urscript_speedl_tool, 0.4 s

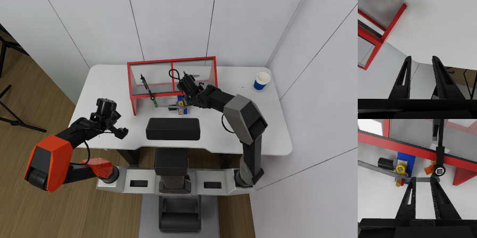R 49 746 528, -10 78 62, 94 -12 32, 22. L -323 765 441, 1 78 62, -71 44 -54, 33. Camera 892, -1 87 48, 100 2 0

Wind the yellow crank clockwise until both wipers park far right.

speedl(in_tool([-0.033, -0.050, 0.006, -0.01, -0.19, 0.03]), a=5) # right
rq_move(200) # right
speedl(in_tool([0.000, 0.000, 0.000, 0.00, 0.00, 0.00]), a=5) # left
rq_move(174) # left
